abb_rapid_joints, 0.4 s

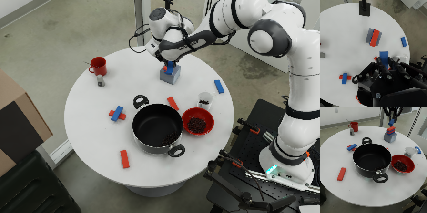R joints -21 31 13 -102 -26 127 -105, 625 -159 234, -8 -22 -97, -92 -37 16, 30. Camera 170 679 1243, 30 -48 -82, -85 -53 1
MoveAbsJ [-21.3,30.8,12.5,-101.7,-26.5,126.8,-105.0], vmax, fine, tool0;
g_MoveTo 29.8;

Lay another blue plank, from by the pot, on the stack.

MoveAbsJ [-22.0,41.3,10.5,-84.4,-21.7,118.7,-102.2], vmax, fine, tool0;
g_MoveTo 0.0;
